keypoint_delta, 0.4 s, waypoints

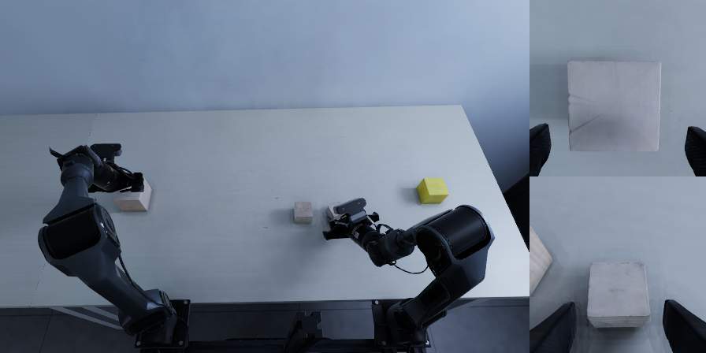R 208 882 406, -27 66 71, 94 0 35, 65. L -418 794 460, 1 97 25, 100 -1 0, 99. Camera 911, -1 85 53, 100 2 0

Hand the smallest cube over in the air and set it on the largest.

R498499503537499515462498487 L500500500505499500496500500
